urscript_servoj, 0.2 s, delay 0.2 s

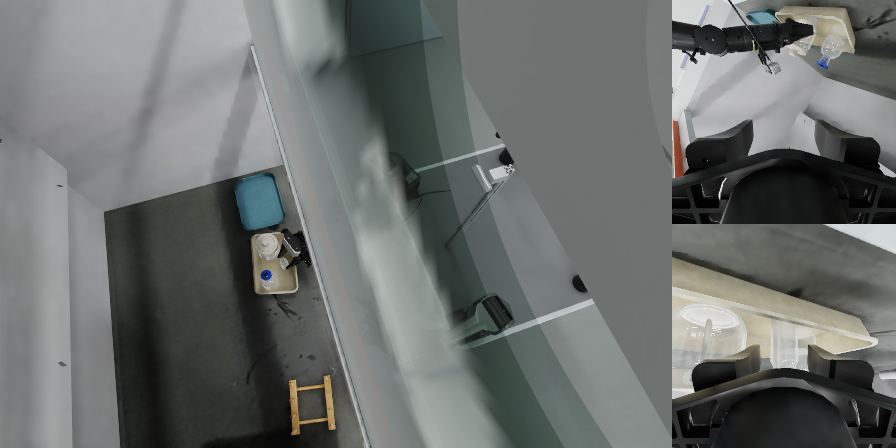R joints 19 120 -93 -1 16 2, 557 -108 57, 76 24 -61, -31 95 0, 47. L joints 8 98 -83 -82 67 66, 428 148 248, 48 -86 -20, 72 51 -47, 66. Camera 522 328 1325, -13 -37 -92, -94 33 0
servoj([0.3403, 2.0970, -1.6145, -0.0218, 0.2770, 0.0384]) # right
rq_move(116) # right
servoj([0.1382, 1.7145, -1.4495, -1.4257, 1.1701, 1.1571]) # left
rq_move(59) # left

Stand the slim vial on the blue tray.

servoj([0.3413, 2.1336, -1.6447, -0.0262, 0.2718, 0.0446]) # right
rq_move(113) # right
rq_move(60) # left
